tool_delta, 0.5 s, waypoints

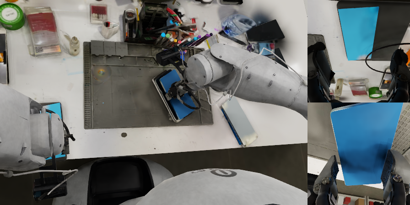R 306 788 234, 0 100 -1, 88 1 47, 68. L -77 731 51, 0 100 0, -99 0 -16, 89. Camera 856, 27 93 23, 96 -28 0

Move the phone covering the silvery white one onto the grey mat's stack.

R502500512500500500484 L500500500500500500501
